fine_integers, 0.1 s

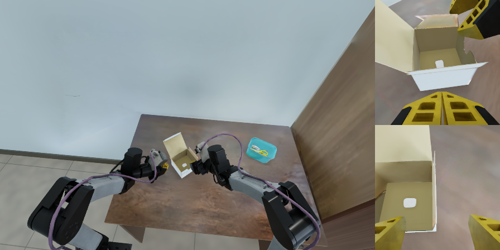R 395 -37 77, 58 50 -64, 65 -76 -1, 64. L 342 112 83, 48 -74 -47, -83 -55 2, 0. Camera -46 0 864, 64 3 -77, 8 -100 3
39474,-3728,7713,-24427,-8887,-11424,6389,34218,11220,8283,20633,-10957,12220,0

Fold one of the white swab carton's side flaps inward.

40211,-2817,8650,-24106,-8948,-11867,6298,34570,10619,9431,20070,-11093,12580,0
